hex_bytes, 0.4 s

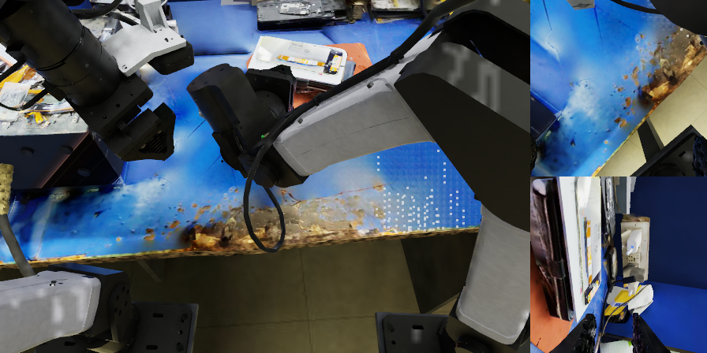R 20 417 443, 29 22 93, 5 -97 22, 25. L -152 340 280, 19 97 15, 67 -2 -74, 94. Camera 539, -2 85 53, 100 2 0

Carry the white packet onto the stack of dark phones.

done
